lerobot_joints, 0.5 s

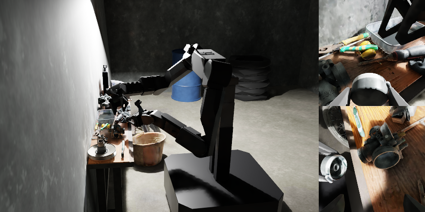R joints -42 32 40 -71 -86 43 70, 591 -122 106, 0 81 -58, 85 -30 -43, 57. L joints 13 -14 -44 106 22 11 -31, 532 -34 92, 75 -61 -27, -61 -79 9, 38. Torso joints 200. Base. Camera 621 1688 796, -14 -93 -34, -99 15 0
{"right_j1.pos": -42.3, "right_j2.pos": 32.1, "right_j3.pos": 40.3, "right_j4.pos": -70.8, "right_j5.pos": -85.8, "right_j6.pos": 42.7, "right_j7.pos": 69.8, "right_grip.pos": 57, "left_j1.pos": 13.0, "left_j2.pos": -13.8, "left_j3.pos": -43.8, "left_j4.pos": 106.3, "left_j5.pos": 21.8, "left_j6.pos": 10.9, "left_j7.pos": -30.5, "left_grip.pos": 38, "t1.pos": 200.0, "forward.pos": 0.0, "left.pos": 0.0, "turn_left.pos": 0.0}

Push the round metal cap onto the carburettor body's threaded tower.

{"right_j1.pos": -45.7, "right_j2.pos": 30.0, "right_j3.pos": 41.6, "right_j4.pos": -67.2, "right_j5.pos": -68.6, "right_j6.pos": 58.4, "right_j7.pos": 62.9, "right_grip.pos": 58, "left_j1.pos": 7.5, "left_j2.pos": -6.5, "left_j3.pos": -44.8, "left_j4.pos": 108.0, "left_j5.pos": 3.9, "left_j6.pos": 28.0, "left_j7.pos": -41.5, "left_grip.pos": 0, "t1.pos": 200.0, "forward.pos": 0.0, "left.pos": 0.0, "turn_left.pos": 0.0}
